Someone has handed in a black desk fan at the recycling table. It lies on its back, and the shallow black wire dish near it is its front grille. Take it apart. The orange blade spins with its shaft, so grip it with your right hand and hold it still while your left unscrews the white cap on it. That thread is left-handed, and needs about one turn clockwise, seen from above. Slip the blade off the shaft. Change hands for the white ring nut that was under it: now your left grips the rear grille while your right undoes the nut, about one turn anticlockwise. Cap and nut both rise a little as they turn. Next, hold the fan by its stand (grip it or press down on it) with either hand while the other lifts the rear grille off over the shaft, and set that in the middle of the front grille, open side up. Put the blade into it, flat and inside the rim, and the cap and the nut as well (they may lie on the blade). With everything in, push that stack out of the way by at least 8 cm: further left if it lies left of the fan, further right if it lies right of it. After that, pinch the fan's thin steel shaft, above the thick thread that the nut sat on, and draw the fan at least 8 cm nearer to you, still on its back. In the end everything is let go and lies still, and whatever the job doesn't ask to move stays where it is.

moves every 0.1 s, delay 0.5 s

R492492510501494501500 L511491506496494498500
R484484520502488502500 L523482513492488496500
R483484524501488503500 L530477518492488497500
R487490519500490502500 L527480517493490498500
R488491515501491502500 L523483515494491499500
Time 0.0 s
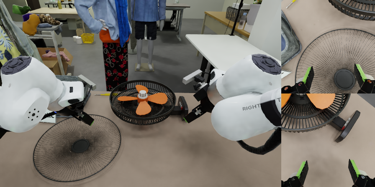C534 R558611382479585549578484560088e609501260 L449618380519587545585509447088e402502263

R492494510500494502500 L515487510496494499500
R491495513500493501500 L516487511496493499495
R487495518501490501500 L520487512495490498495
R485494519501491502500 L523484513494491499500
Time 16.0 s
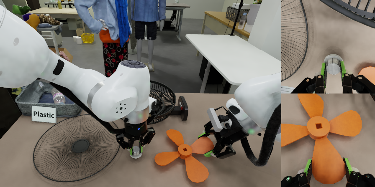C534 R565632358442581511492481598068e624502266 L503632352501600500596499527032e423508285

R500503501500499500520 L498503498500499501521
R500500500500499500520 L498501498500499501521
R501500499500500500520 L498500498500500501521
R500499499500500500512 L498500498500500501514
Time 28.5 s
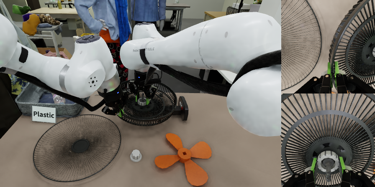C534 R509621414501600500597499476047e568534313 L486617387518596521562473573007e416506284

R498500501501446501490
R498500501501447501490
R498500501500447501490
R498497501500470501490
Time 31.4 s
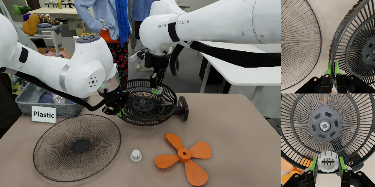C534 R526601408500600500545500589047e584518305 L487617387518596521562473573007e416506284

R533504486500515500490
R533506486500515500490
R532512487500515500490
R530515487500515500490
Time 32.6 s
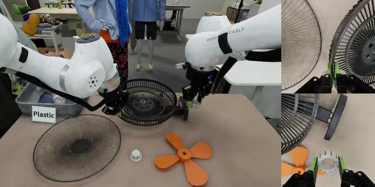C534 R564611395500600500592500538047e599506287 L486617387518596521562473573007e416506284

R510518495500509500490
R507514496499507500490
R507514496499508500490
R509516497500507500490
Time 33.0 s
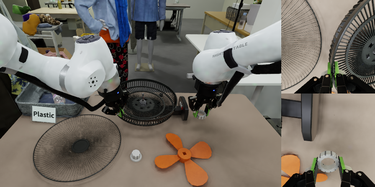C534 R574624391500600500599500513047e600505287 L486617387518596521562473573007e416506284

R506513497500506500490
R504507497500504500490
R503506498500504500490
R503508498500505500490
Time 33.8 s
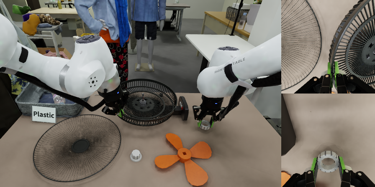C534 R579634389500600501600500493047e600507290 L486617387518596521562473573007e416506284

R502503498500501500519
R501501498499500500519
R501500498499500500519
R502500498499500500511
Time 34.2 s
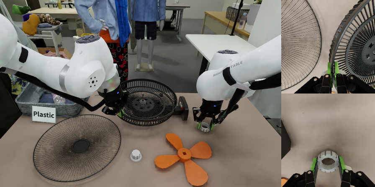C534 R579637389500600500599500484047e599507292 L486617387518596521562473573007e416506284

R502500499
hold
hold
R499487500507498499500
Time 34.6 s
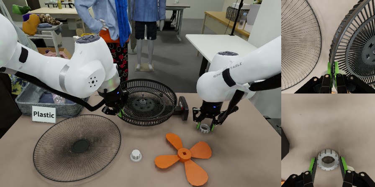C534 R579638389500600500598500481064e599507292 L486617387518596521562473573007e416506284

R499474501514496498500
R496465498518496498500
R495466498516496498500
R487473505516496498486
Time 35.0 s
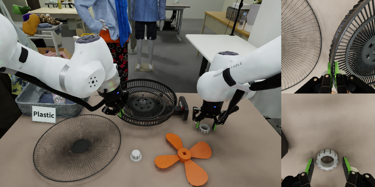C534 R580638389500600500598500481066e600506289 L486617387518596521562473573007e416506284

R480477506516497498487
R475485506517497499480
R478491506515497499490
R487497505510498499491
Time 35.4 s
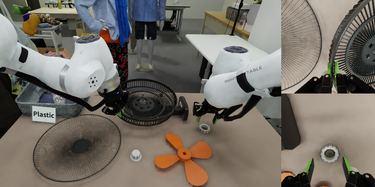C534 R578625390501598522599501488066e604503280 L486617387518596521562473573007e416506284

R490498504508498499500
R489498505509498499500
R488499504509498499500
R491501503507499499500
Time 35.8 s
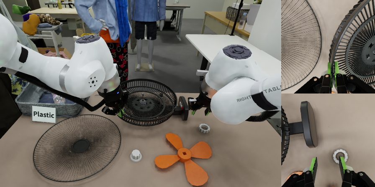C534 R568617393501590544600502494042e606502274 L486617387518596521562473573007e416506284

R494499503504499500500
R495499503505499499500
R494499503507498499500
R493500503509498499500
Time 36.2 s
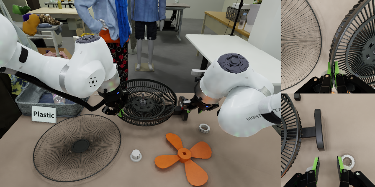C534 R563617394501584554600501497042e605502274 L486617387518596521562473573007e416506284

R493501503508498500500
R495500503506499500500
R498500502
R500501500
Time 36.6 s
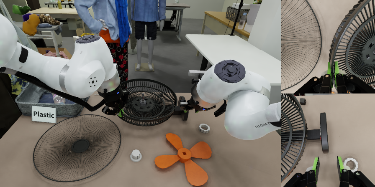C534 R561616395501580559600500499042e605502275 L486617387518596521562473573007e416506284

hold
hold
hold
hold
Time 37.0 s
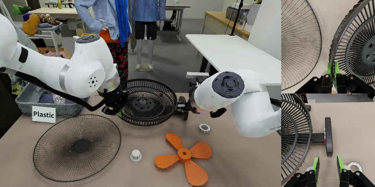C534 R558616396500574567600500501042e604502277 L486617387518596521562473573007e416506284

hold
hold
R502508508
R503514515
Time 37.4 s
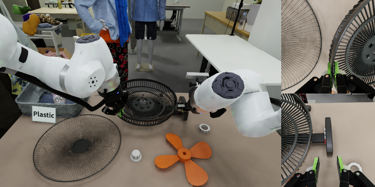C534 R558616396500574567600500501042e604502277 L486617387518596521562473573007e416506284

R502516518
R500511514
R500507509
R500506507
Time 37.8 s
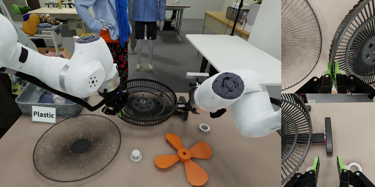C534 R559617396500574567600499501042e603503278 L486617387518596521562473573007e416506284

R500506507
R500505506
R500504506
R500505506
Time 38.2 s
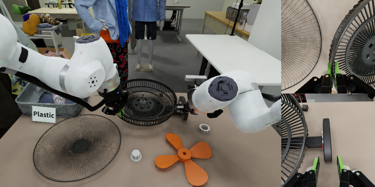C534 R560623402500574567600499501042e601505286 L486617387518596521562473573007e416506284

R500505506
R500503503500500500460
R499500501500500500460
R500499500500500500462
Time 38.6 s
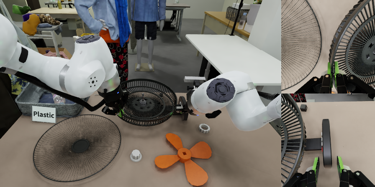C534 R560625405500574567600499501042e601506290 L486617387518596521562473573007e416506284

R500499500500500500472
R500499500500500500481
R500499500500500500481
R500499500500500500481 L500489501500495500493
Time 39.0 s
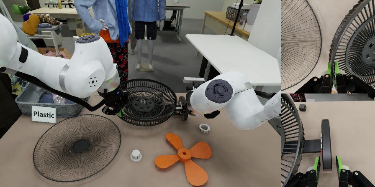C534 R560627406500574567600499501028e600507292 L486617387518596521562473573007e416506284

L500478501500491500493
L499469501501493500493
L499468501
L498469502
L497471502500499500495
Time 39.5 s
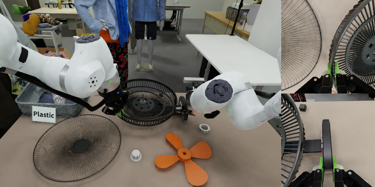C534 R560627406500574567600499501019e600507292 L487616387518596521560473575007e415505283

L491472500500501500495
L484470497500502500495
L485480497
R500499501500500500519 L482484496500502500495
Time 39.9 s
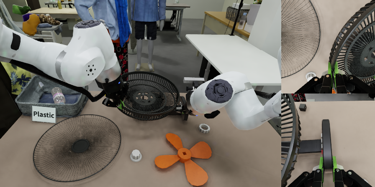C534 R560627406500574567600499501019e600507292 L487603387516596523556472578005e412504278

R500499501500500500519 L478486494500504500495
R500499501500500500519 L469477492500504499495
R500502498500499500511 L478482494
R500503498 L481488494500503500495
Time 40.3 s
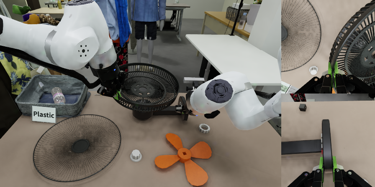C534 R560627406500574567600499501019e600507292 L483592385517596522558472577005e408503272

L478487494500504500495
L468479491500504499495
L478484494
R500492492497493499500 L482492494500503500495
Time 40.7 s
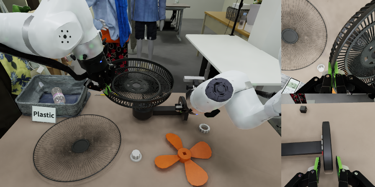C534 R560626406500574567600499501039e600507291 L474584382518596521562472573005e403502265

R500483484495486497500 L478494494500506500495
R504478480495486498500 L466492490500507499495
R505486485497492498500 L477494493500504499495
R501492489497493499500 L481500494500503500495
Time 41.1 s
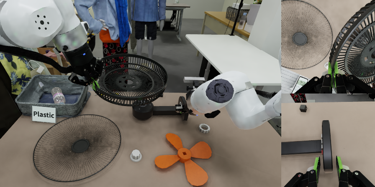C534 R560626406500574567600500501039e601507291 L466579379519596520567472569005e398502259

R501491491497492499500 L490501499
R503488489497492499505 L478503495500503499495
R506489486497492498505 L485502497501503499495
R506487488496491498500 L478506494500504499495
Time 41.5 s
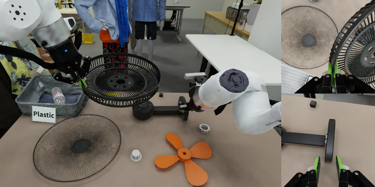C534 R560619400490578562598497519039e604504284 L455576374521596518573472563005e393503254

R506490488496492498500 L487503498
R513495488495488498508 L480509495500503500495e498502490
R522501489494484498508 L476512493501506500495e496503487
R526512491494482498513 L469517489501507499495
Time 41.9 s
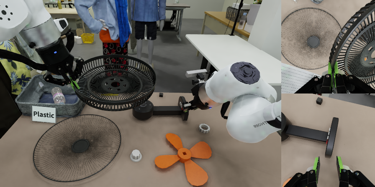C534 R560615397485580558595496530044e606502277 L449577372522596516576473559005e391504251

R520519491494482498507 L470515490501506499495
R516524492494483498512 L472515491501506499495
R514524494494484498506 L471516492500507500495
R514523496494484498505 L470516491500507500495
